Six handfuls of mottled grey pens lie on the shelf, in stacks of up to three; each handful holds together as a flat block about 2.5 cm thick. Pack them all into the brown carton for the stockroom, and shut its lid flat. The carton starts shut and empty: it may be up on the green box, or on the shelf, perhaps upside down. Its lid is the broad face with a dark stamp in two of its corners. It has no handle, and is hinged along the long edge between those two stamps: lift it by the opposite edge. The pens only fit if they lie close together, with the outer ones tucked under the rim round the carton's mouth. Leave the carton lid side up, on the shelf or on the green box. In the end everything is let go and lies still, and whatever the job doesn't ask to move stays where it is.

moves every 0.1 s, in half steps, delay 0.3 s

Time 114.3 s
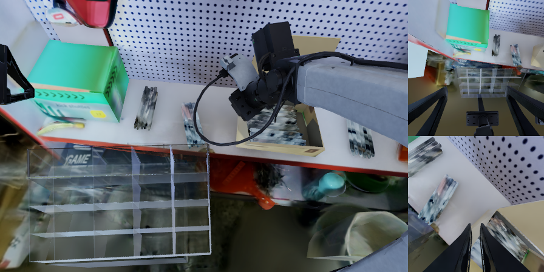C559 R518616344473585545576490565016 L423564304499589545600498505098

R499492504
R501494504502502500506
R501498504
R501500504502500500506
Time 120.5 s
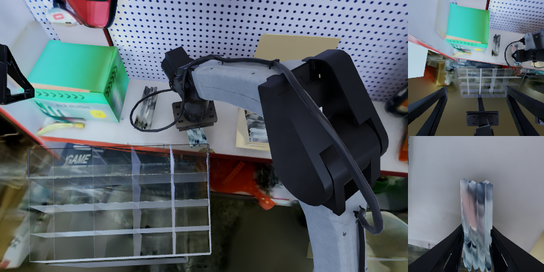C559 R490637341493597524598502521042 L423564304499589545600498505098

R500500498500498500494
R500500498500500500504
hold
hold
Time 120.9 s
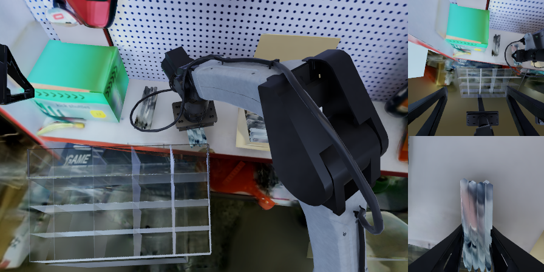C559 R490637341493597524598502521042 L423564304499589545600498505098

R500470500
R500438500
R500386500
R499334504
R532324506508476500500
R573336499512452498500
R619392486513424492500
R650442488514408487500
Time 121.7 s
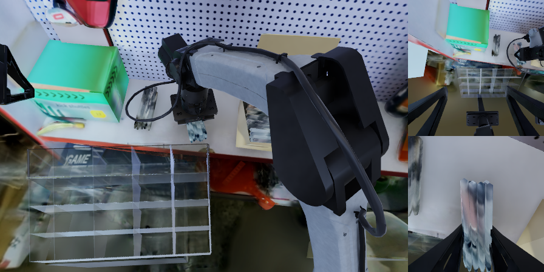C559 R489624342493597523597501522042 L423564304499589545600498505098

R655480489515394485500
R636486501520382488500
R620476510525376493500
R615468515530372496500
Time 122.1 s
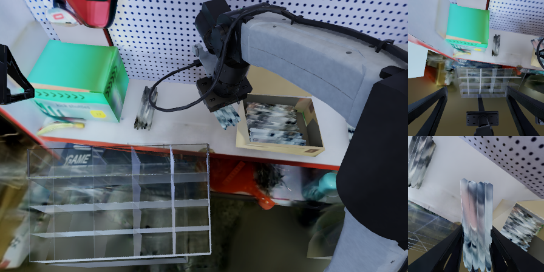C559 R509614339492597522588496548042 L423564304499589545600498505098

R602466513530382498500
R589468508528390497500
R558470503522408498500
R536472499518426501500
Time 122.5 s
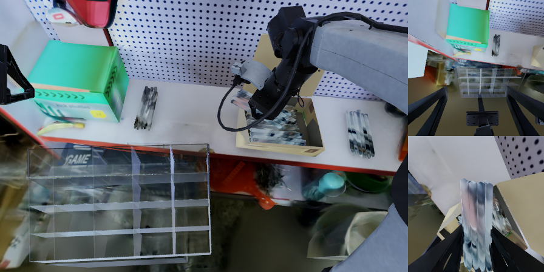C559 R534616339486597520554491584042 L423564304499589545600498505098

R508472499515448503500
R496472501511466506500
R490472502507478507500
R492474501505486507500
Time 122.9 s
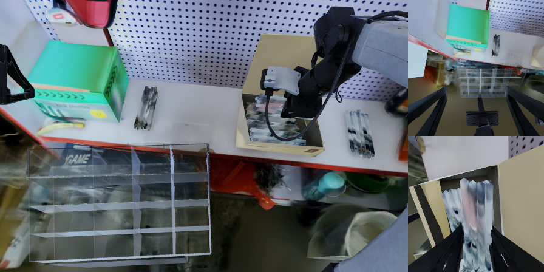C559 R547616340481596521519482597042 L423564304499589545600498505098

R494474503505492507500
R495474505505494507500
R495476505505496505500
R496480503
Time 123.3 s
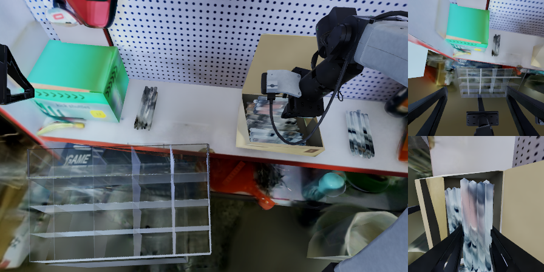C559 R546615339479595521509481598042 L423564304499589545600498505098

R498486500
R500490498
R500490500
R500492502
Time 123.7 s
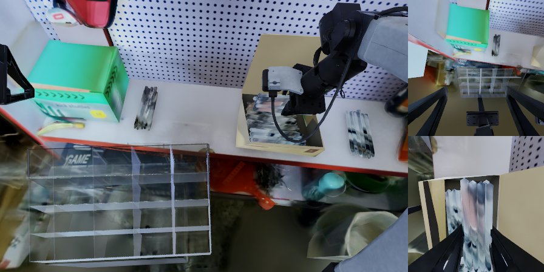C559 R546613340476595521507480598042 L423564304499589545600498505098

R500494502
hold
hold
hold
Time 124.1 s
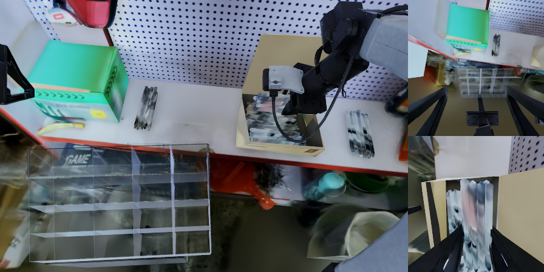C559 R546612340476594522507479598042 L423564304499589545600498505098

R499522506
R498540513500504500500
R499562516
R499584516
R500592512494504499500
R500594512492504500500
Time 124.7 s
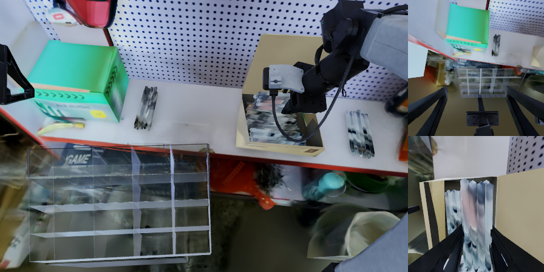C559 R546612341476594524507477597042 L423564304499589545600498505098

R502580510494504499500
R502570510
R501558504496504499500
R502548498494502499500
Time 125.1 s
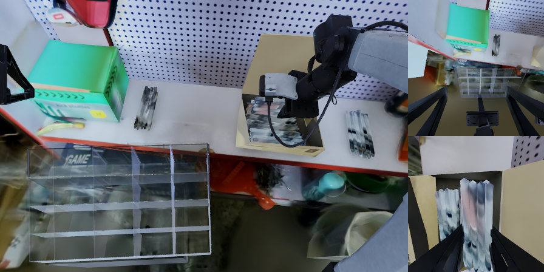C559 R546621343476594524508477597042 L423564304499589545600498505098

R501544494492504500514
R500542492492502500513
R500542490490502500509
R501540496494502499500
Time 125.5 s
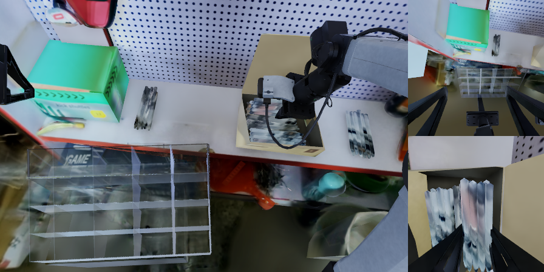C559 R546623345476594526508475597043 L423564304499589545600498505098

R501540496494502499500
R502530498
R503520495
R503520495
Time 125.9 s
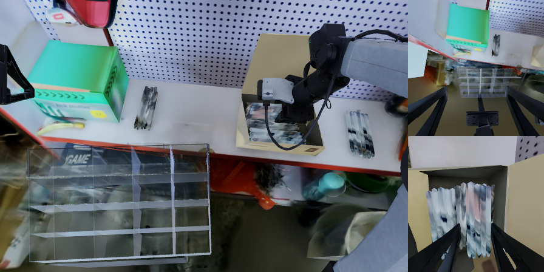C559 R546625344475594524508477597054 L423564304499589545600498505098

R503520495
R503520495
R503520495
R503520495
R503520495
R503520495
R501520496
R501520496
R503520495
R503518495
R503520495
R503496493
R502472489
R496424478496504499500
R492376469498506498500
R439382477501532508500
R386406487503554514500
R344456493500574522500
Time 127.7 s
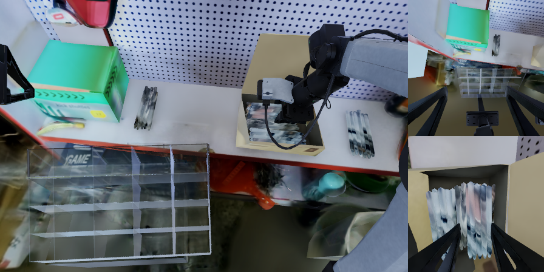C559 R546622344475594523510479597054 L423564304499589545600498505098

R338496502497588525500
R351506518499600527500
R358496537505608528500
R358500547508610529507
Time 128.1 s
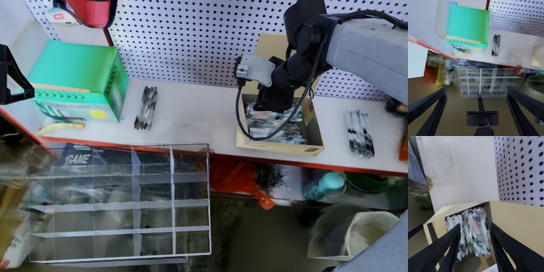C559 R526611343474592530529478593054 L423564304499589545600498505098

R357500551509612529507
R356490556513612528509
R355484554515612528506
R359484551515612528510
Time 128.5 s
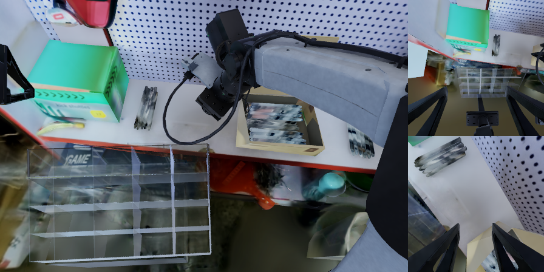C559 R499615344478590538567485573058 L423564304499589545600498505098

R369492541511612526507
R407520534507592517506
R444548529504574509500
R492560520500550498500
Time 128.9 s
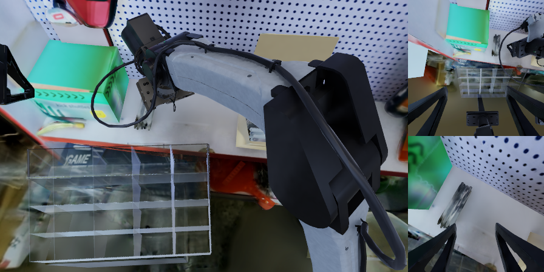C559 R469615352485585551594496534070 L423564304499589545600498505098

R514556520499534492500
R527526511500520490500
R524498510504514491500
R522482510507510493500
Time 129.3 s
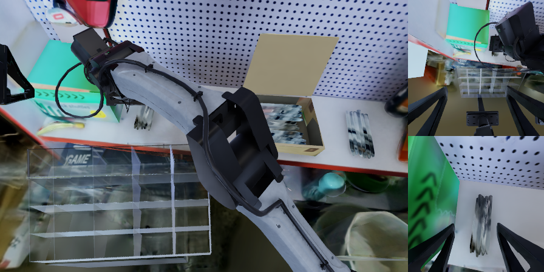C559 R452624356493584554600505505074 L423564304499589545600498505098

R520480510507508495500
R518480511507506495500
R518482511507506493500
R516484509505506495500
